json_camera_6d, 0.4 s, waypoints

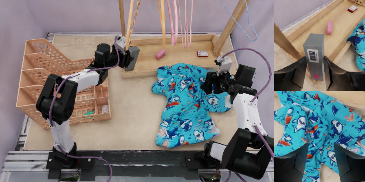R 331 -34 944, -36 -35 86, 92 -27 27, 60. L -38 -180 1019, 66 -51 55, 73 60 -31, 37. Camera 961, 0 -47 -88
{"right": {"position": [0.331, -0.034, 0.944], "rotation": [-0.141, -0.894, -0.424, 0.923, -0.274, 0.270], "gripper": 0.060}, "left": {"position": [-0.038, -0.180, 1.019], "rotation": [0.176, -0.610, -0.772, 0.733, 0.605, -0.311], "gripper": 0.037}}

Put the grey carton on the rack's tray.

{"right": {"position": [0.331, -0.034, 0.944], "rotation": [-0.141, -0.895, -0.424, 0.923, -0.274, 0.270], "gripper": 0.060}, "left": {"position": [-0.015, -0.205, 1.056], "rotation": [0.191, -0.749, -0.634, 0.953, 0.296, -0.063], "gripper": 0.024}}
